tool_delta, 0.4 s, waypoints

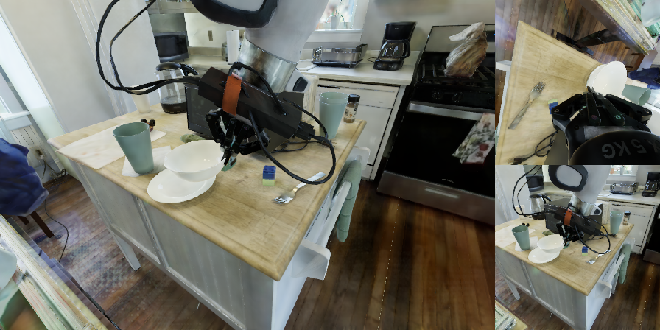R -52 227 382, -40 91 11, -89 -42 19, 4. Camera 350, -2 54 84, 100 4 0

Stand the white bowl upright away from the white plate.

R524411497497503499497
